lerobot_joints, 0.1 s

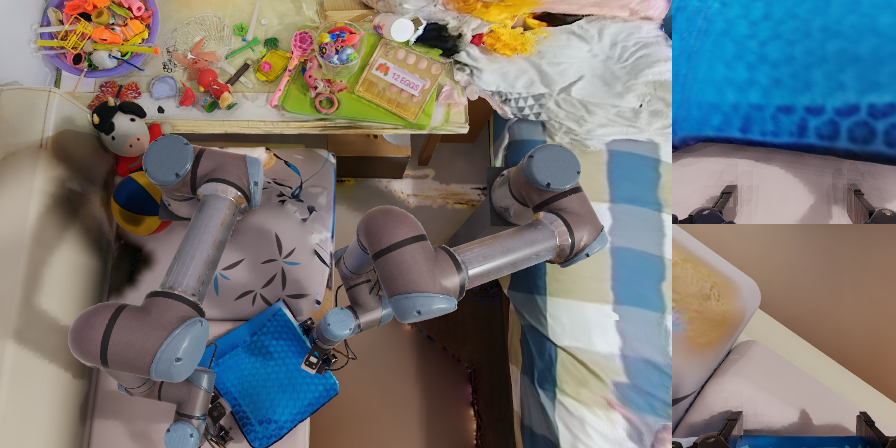R joints 202 -20 100 -187 -86 -11, -380 112 379, -18 25 -95, -82 -57 0, 88. L joints -100 -26 101 -161 -87 38, -578 375 383, 6 -6 -100, -74 -68 0, 87. Camera -435 43 2004, 26 1 -97, 2 -100 0
{"right_j1.pos": 202.0, "right_j2.pos": -19.6, "right_j3.pos": 100.2, "right_j4.pos": -187.4, "right_j5.pos": -85.9, "right_j6.pos": -11.2, "right_grip.pos": 100, "left_j1.pos": -100.1, "left_j2.pos": -25.9, "left_j3.pos": 101.2, "left_j4.pos": -161.1, "left_j5.pos": -86.8, "left_j6.pos": 37.6, "left_grip.pos": 99}

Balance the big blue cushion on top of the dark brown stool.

{"right_j1.pos": 202.2, "right_j2.pos": -19.5, "right_j3.pos": 99.3, "right_j4.pos": -186.7, "right_j5.pos": -85.9, "right_j6.pos": -11.0, "right_grip.pos": 100, "left_j1.pos": -99.8, "left_j2.pos": -25.7, "left_j3.pos": 101.8, "left_j4.pos": -161.6, "left_j5.pos": -86.7, "left_j6.pos": 38.0, "left_grip.pos": 100}
